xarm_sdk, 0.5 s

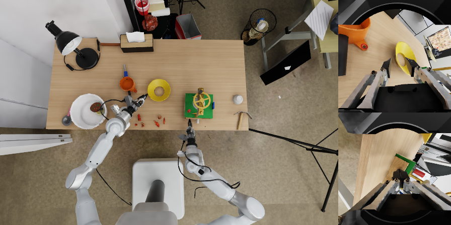R 560 -249 37, 89 -3 -46, 43 40 81, 3. L 726 45 70, 71 -50 -50, 0 -71 71, 39. Camera 474 -110 1127, 13 0 -99, -2 -100 0
right.set_servo_cartesian([560.3, -249.4, 36.8, 119.6, 21.7, 100.2])
right.set_gripper_position(27)
left.set_servo_cartesian([725.7, 44.6, 70.2, 125.2, -30.0, 35.5])
left.set_gripper_position(328)

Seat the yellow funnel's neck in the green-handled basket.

right.set_servo_cartesian([513.3, -267.2, 62.7, 117.4, 23.2, 98.7])
right.set_gripper_position(266)
left.set_servo_cartesian([750.0, 33.6, 51.7, 125.2, -30.0, 35.5])
left.set_gripper_position(337)
